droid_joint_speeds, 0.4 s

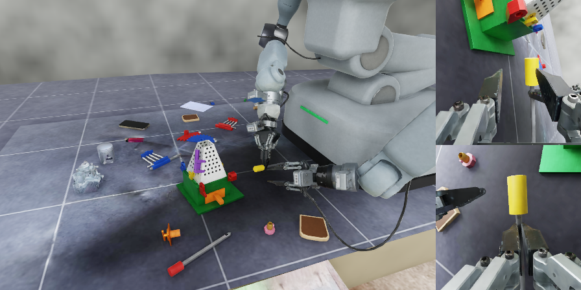R joints -61 61 -32 98 62 -31 26, 250 69 90, 24 50 -83, 42 -83 -38, 5. L joints 60 -40 49 -72 -108 -21 43, 266 134 97, 62 -71 -32, -10 -47 88, 35. Camera 642 747 584, -28 -83 -48, -95 31 0

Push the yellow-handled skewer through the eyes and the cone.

[0.04, 0.14, -0.07, -0.16, 0.14, 0.21, 0.08, 1.00, 0.00, 0.00, 0.00, 0.00, 0.00, 0.00, 0.00, 0.66]
